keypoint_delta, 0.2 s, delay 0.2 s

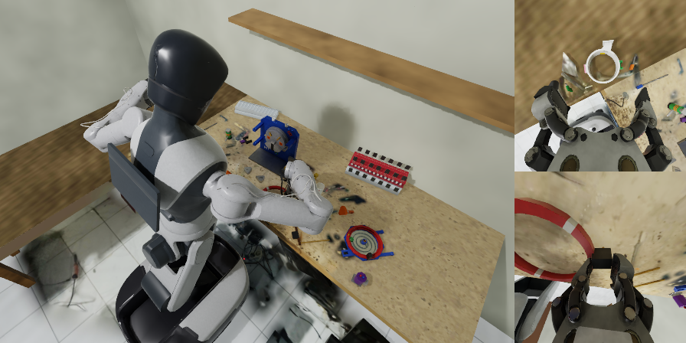R 193 1126 718, 4 100 -1, 95 -4 -32, 35. L -590 908 1244, -21 79 58, 93 -1 35, 121. Camera 1164, 0 77 63, 100 0 0

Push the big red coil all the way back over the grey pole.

R500489498532498490466501513 L502501496516495496514509505
